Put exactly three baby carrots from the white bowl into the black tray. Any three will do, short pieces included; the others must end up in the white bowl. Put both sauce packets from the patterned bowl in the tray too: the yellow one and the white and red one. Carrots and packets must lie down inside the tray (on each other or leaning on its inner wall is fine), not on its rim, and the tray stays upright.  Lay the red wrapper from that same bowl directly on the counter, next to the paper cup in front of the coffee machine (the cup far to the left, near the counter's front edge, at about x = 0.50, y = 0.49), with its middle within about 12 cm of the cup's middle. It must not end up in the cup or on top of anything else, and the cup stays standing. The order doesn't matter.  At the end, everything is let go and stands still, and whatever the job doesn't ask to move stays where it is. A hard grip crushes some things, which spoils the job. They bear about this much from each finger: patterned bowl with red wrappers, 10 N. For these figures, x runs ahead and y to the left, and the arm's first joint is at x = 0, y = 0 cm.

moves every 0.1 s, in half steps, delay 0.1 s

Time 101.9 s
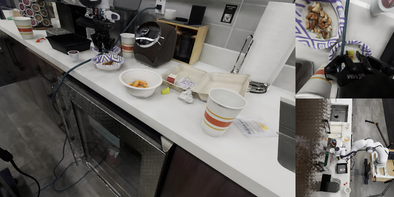C535 R446573450501600501409501541038e384455361

R479506479496506499500
R481506479497506505500
R481506479498506509500
R484506480498506509500
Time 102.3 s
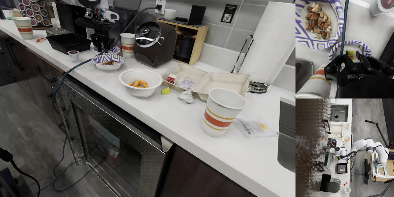C535 R445573450502600501409501541038e383455361

R484506480498506509500
R484506480498504507500
R482506482498504507500
R482506482496502507500
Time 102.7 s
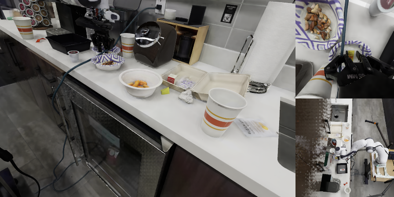C535 R445573449501600502409500542038e384455360

R482506482496502507500
R482506482496502507500
R482506482496504507500
R482506482496504507500
R482506482496504507500
R482506482496504507500
R482506482496504507500
R482506482496504507500
R482506482496504507500
R482506482496504507500
R485506486496504507500
R487506491495504506500
R488506495495504506500
R492506500495504506500
R492506500495504506500
R492506500495504506500
R492506500495504506492
R492506500495504506492
R491506498496504507494
R489508499496504507500
R489506499495502506500
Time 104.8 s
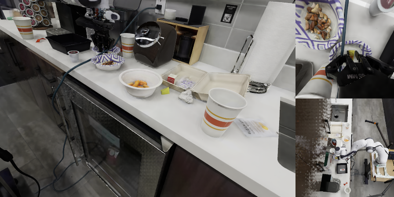C535 R445573449501600502410500543030e384455360

R489506499495502506500
R489506499495502506500
R489506499495502506500
R489506499495502506500
R489506499495502506500
R489506499495502506493
R489506499495502506493
R489506499497502505494
